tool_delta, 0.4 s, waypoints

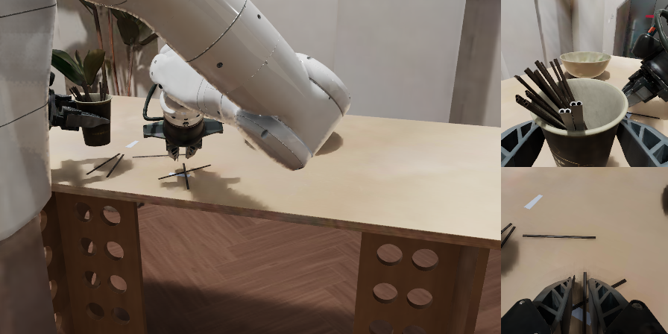R -138 425 1080, -12 77 63, 98 0 18, 15. L -304 347 1095, 88 26 40, 42 0 -91, 63. Camera 450, 0 38 92, 100 0 0

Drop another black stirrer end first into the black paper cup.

R500502500500500500501 L500500500500500500494
